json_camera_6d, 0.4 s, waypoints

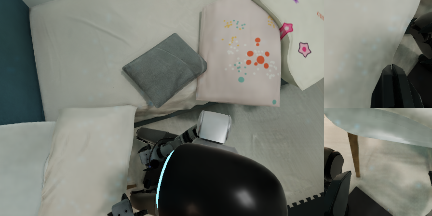R -96 254 753, -79 46 40, -34 -88 33, 78. L -132 312 552, -36 -50 79, 92 -30 24, 0. Camera 1261, 0 -30 -95
{"right": {"position": [-0.096, 0.254, 0.753], "rotation": [-0.501, -0.127, -0.856, -0.344, -0.878, 0.332], "gripper": 0.078}, "left": {"position": [-0.132, 0.312, 0.552], "rotation": [-0.119, -0.815, -0.567, 0.924, -0.300, 0.238], "gripper": 0.000}}

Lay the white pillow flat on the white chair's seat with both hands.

{"right": {"position": [-0.082, 0.255, 0.763], "rotation": [-0.546, -0.118, -0.830, -0.344, -0.871, 0.351], "gripper": 0.078}, "left": {"position": [-0.132, 0.311, 0.545], "rotation": [-0.120, -0.807, -0.578, 0.921, -0.309, 0.239], "gripper": 0.000}}
